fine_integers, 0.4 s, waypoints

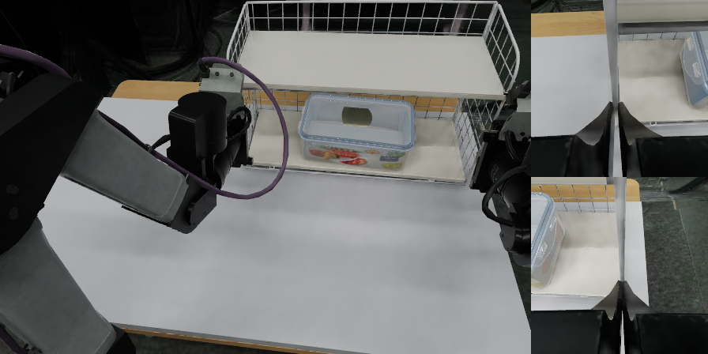R 394 -251 86, 96 1 -28, 1 -100 0, 0. L 407 143 96, 97 -3 -25, -3 -100 0, 4. Camera -78 -2 563, 64 14 -76, 14 -99 -6
39442,-25069,8648,-25112,-115,-18735,0,40747,14335,9602,24710,-403,19083,422

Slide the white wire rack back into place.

40289,-25237,9053,-25096,51,-19014,0,41124,14380,9123,24882,-310,18851,0
